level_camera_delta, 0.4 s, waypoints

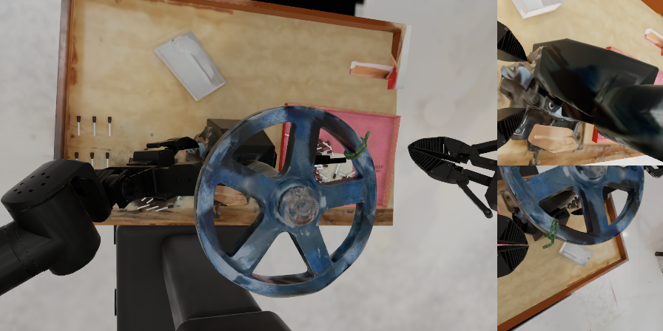R 380 459 -55, -51 83 23, 42 0 91, 0. L 125 797 -99, 67 74 6, 8 0 -100, 53. Camera 905, 28 95 -13, 96 -29 0

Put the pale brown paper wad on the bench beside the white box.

R415497478494479484500 L512495420500513494502
